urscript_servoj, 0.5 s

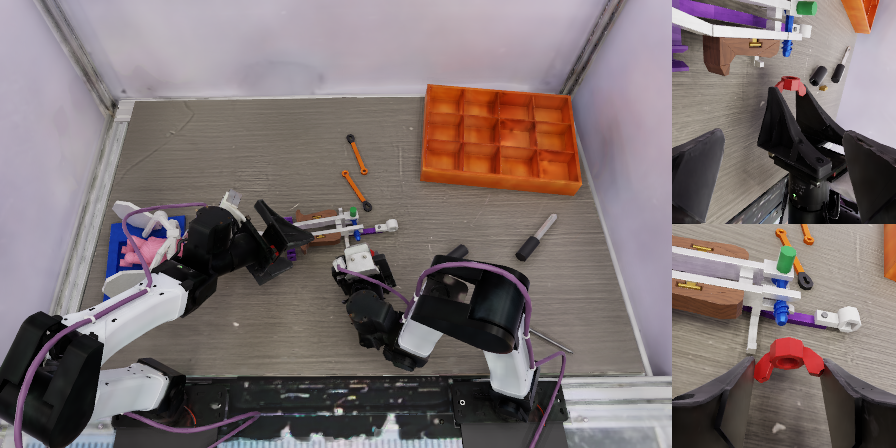R joints 65 112 26 72 59 -3, 273 -54 52, 98 11 -13, 14 -96 25, 50. L joints -26 72 28 12 20 -67, 263 78 117, 57 -65 -50, 19 -49 85, 89. Camera -162 -9 962, 49 1 -87, -1 -100 -2
servoj([1.1423, 1.9572, 0.4490, 1.2567, 1.0233, -0.0531]) # right
rq_move(113) # right
servoj([-0.4532, 1.2483, 0.4834, 0.2051, 0.3454, -1.1739]) # left
rq_move(2) # left

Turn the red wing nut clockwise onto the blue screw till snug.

servoj([1.1062, 2.0560, 0.5054, 1.3409, 1.0003, -0.0909]) # right
rq_move(230) # right
rq_move(0) # left
